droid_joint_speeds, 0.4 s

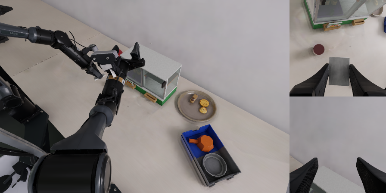R joints 33 88 -47 16 -49 -30, 372 -41 367, 86 48 21, 41 -87 29, 74. L joints -12 95 -54 -47 41 37, 334 136 157, 30 -52 -80, -33 -84 43, 39. Camera 44 -403 698, 48 40 -78, 65 -76 0

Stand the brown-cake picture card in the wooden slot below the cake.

[-0.13, -0.36, 0.29, -0.64, -0.04, 0.21, 0.25, -0.16, -0.18, 0.01, -0.11, 0.05, -0.55, 0.66]
